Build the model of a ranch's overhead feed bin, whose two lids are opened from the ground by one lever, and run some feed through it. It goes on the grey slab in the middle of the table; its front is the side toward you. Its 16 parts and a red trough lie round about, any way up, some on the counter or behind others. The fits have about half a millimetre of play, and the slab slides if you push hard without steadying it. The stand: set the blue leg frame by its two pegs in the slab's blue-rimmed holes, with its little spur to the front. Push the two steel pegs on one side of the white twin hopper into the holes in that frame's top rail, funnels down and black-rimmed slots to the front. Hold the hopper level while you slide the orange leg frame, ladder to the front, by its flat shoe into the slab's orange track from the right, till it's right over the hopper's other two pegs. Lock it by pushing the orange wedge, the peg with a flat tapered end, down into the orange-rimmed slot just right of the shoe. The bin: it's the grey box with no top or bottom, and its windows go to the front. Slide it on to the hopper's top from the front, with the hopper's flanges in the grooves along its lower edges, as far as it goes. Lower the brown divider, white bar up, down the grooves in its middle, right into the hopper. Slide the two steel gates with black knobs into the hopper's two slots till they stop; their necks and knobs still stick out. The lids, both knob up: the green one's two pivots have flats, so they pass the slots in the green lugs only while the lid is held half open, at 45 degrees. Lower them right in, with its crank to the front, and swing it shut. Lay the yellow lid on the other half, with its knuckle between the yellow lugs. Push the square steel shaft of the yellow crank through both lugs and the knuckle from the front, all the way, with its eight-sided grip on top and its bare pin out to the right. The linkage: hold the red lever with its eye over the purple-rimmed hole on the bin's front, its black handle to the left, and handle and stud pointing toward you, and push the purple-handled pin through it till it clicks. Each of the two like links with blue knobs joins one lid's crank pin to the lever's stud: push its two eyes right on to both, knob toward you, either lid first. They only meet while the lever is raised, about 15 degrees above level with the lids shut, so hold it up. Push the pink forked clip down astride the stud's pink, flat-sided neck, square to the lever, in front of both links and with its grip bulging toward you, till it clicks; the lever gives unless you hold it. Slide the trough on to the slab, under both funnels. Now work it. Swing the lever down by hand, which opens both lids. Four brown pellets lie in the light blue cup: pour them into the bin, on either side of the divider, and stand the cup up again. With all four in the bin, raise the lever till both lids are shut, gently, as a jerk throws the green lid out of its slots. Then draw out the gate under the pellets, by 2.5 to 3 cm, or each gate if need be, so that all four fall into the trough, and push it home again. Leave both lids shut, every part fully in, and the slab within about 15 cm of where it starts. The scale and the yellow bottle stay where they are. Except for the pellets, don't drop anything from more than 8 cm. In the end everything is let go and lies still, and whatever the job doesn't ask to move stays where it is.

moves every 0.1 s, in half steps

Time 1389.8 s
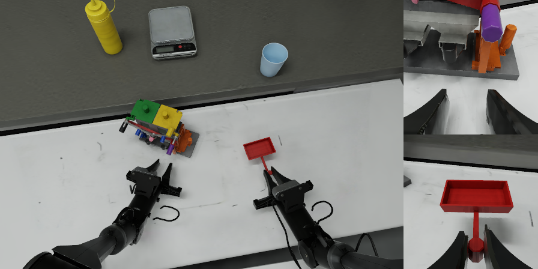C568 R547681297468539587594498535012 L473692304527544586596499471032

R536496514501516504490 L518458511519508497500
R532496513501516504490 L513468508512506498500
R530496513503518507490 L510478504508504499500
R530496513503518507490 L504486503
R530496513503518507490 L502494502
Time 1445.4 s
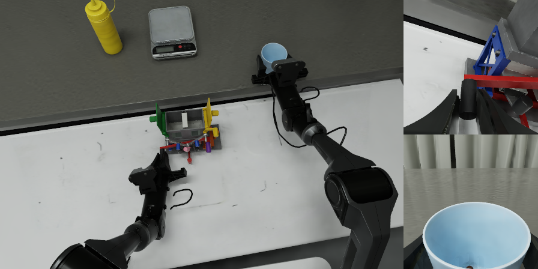C568 R550662381481512597598500519072 L471690310501535594594467511013

R500500500500500500494
R500500500500500500504
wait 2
R500490500
R500480500
R498464498
R497448493
R479420476499494506500
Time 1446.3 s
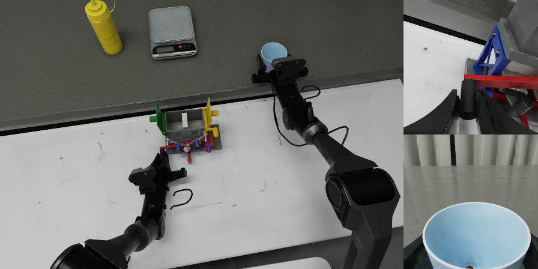C568 R550660381481515597598501519072 L471690310501535594594467511013

R463394464500488510500
R447378449497484516500
R439378440494482515500
R432398432486484514500
R429414428482486513500
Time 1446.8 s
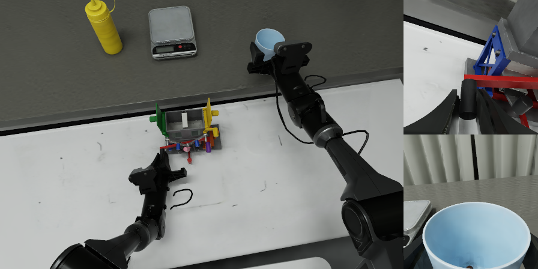C568 R540640373471516594596512527072 L471690310501535594594467511013

R432440430480490511500
R436456433478494509500
R444470442481496505500
R446482443481500503500
R447486441481502505500
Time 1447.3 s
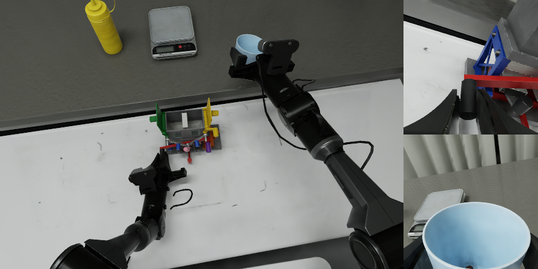C568 R525631358465529589593523529072 L471690310501535594594467511013

R450488445483504503500
R450486445486506500500
R446488443488508500500
R456492446488510498500
R458492447492514499500
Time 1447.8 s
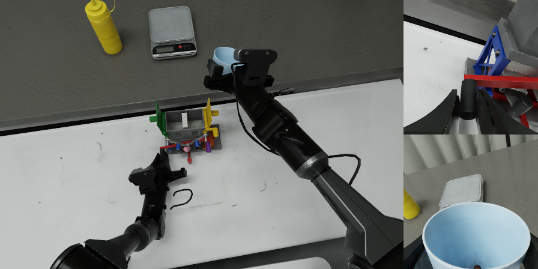C568 R511628346465536586592530524072 L471690310501535594594467511013

R458492447494516497500
R463494452496516497500
R463498452499518496500
R462504449501520496500
R472506457501522494500
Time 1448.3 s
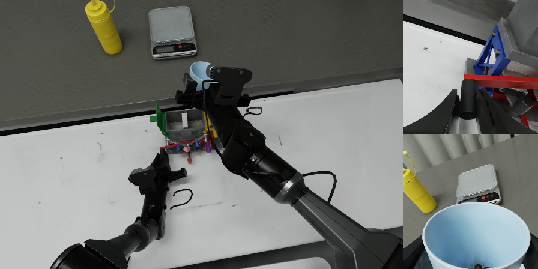C568 R499626334468538587592535518072 L471690310501535594594467511013

R474526461504522490500
R473546465505522485500
R482554473505524483500
R486564475505524481500
R488568476507522479500
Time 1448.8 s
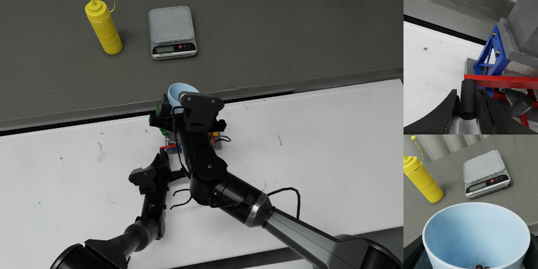C568 R487632322474539588592538511072 L471690310501535594594467511013

R495564481510522477500
R502560486507520479500
R509552491505518483500
R519544497503518484500
R526536504495516491500
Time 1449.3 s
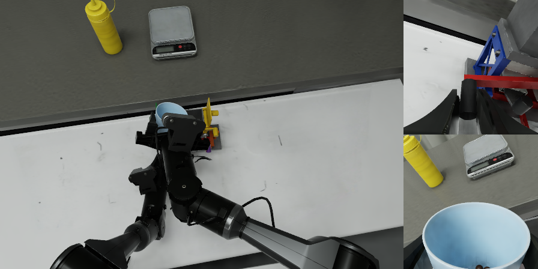C568 R480642316475542587592539507072 L471690310501535594594467511013

R529532509486514498500
R531532511479512505500
R530526515476510510500
R532518517476508512500
R532510517473506514500
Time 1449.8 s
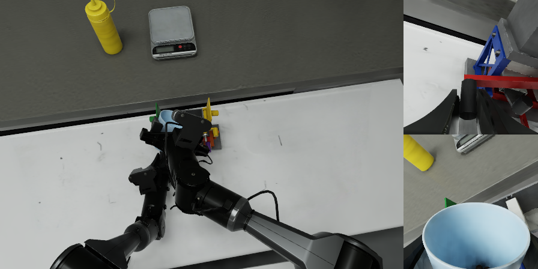C568 R480649315470556577585553495072 L471690310501535594594467511013

R532510517473506514500
R528514517473504514500
R526516514476502512500
R522516514478500511500
R518510511488500502500
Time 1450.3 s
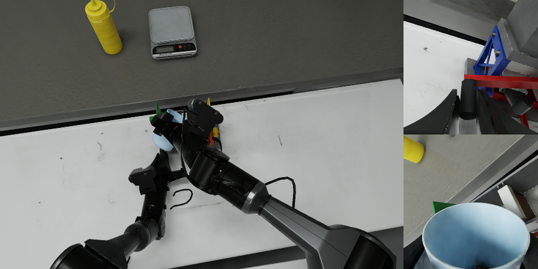C568 R482650316462565566575563481072 L471690310501535594594467511013

R517508509497500495500
R515504506502500490500
R517504509504500490500
R517504509504500488500
R517504509504500488500
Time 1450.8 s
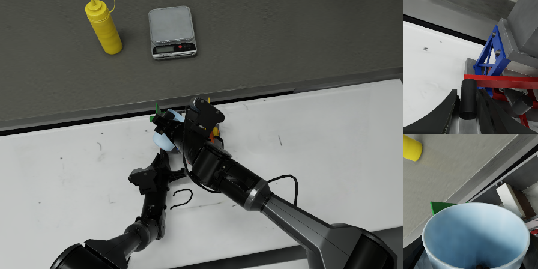C568 R482651316460566564574564479072 L471690310501535594594467511013

R515504506504500490500
R513504506503500492500
R510502504
R506502501
R504504501
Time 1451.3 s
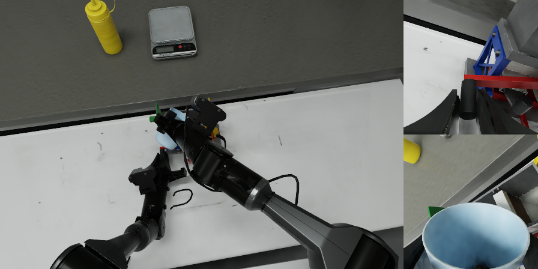C568 R483651317462566565576562481072 L471690310501535594594467511013

R502506498
R500504498
R500504498
hold
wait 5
R500502502495500505500
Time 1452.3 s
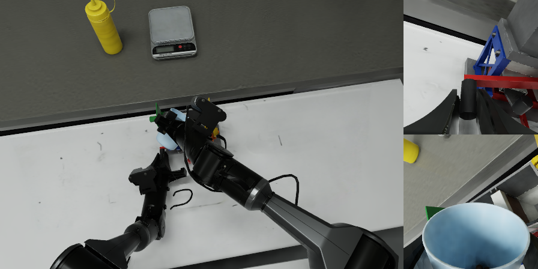C568 R484651317463567564576562481072 L471690310501535594594467511013

R502502502488500512500
R502502502483500516500
R500502502483500520500
R496500501485500520500
R494498501484498522500
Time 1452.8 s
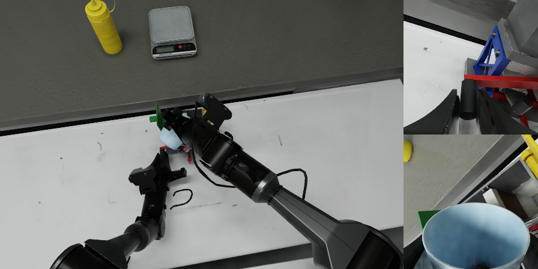C568 R486653318458570558571565473072 L471690310501535594594467511013

R493500503484498522500
R493504503482498521500
R493506503482498521500
R491506503482498523500
R491502505482498521500
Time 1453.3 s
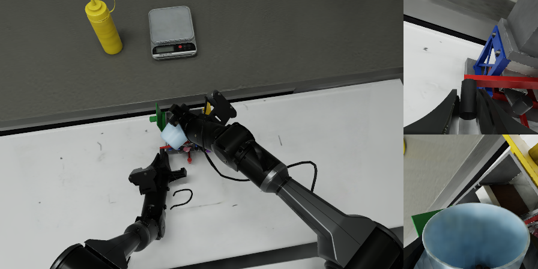C568 R487654318451572550565568466072 L471690310501535594594467511013

R489496504485500520500
R489492504485500520500
R489492504485500518500
R489492504485500518500
R489492504485500520500
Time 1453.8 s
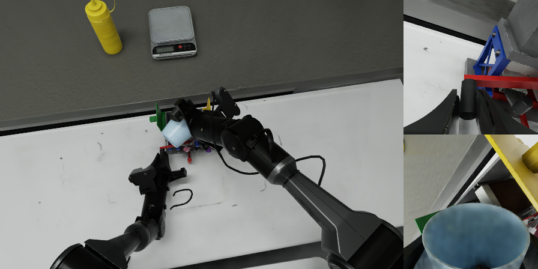C568 R487653319445571544559570460072 L471690310501535594594467511013

R487494504485500518500
R485494504485500518500
R486496502483500518500
R486496502483500518500
R486494502483500518500
